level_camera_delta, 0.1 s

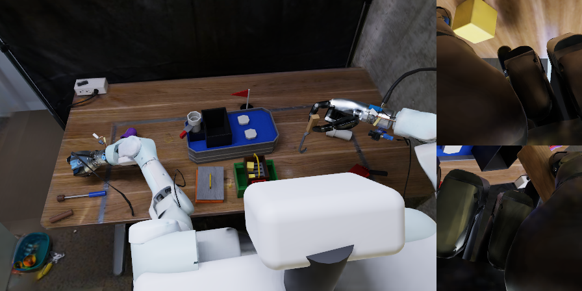R 284 703 586, -90 40 -17, 17 -4 -98, 15, tips 38 -145 240, 38 -168 240, 32 -137 143, 51 -142 133, 63 -144 118. L -537 1006 660, -29 85 44, -83 0 -55, 49, tips -46 137 237, -47 198 237, -17 148 143, 1 155 132, 19 160 122. Camera 1039, 0 81 59, 100 0 0

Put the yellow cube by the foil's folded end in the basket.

R500500500500500500485t500500500i500500500l500500500 L497509501500500500499
